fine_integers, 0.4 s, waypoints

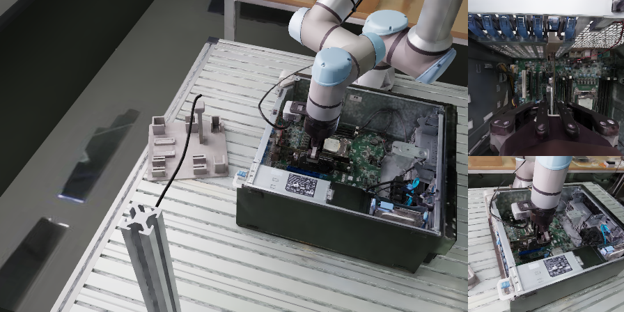R 454 -103 93, -1 1 -100, -100 -2 1, 16. Camera 1239 -78 998, -62 -19 -76, -30 95 1
45357,-10302,9327,22380,-22007,-184,1568

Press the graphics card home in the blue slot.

45405,-10776,9149,22523,-21902,-162,21
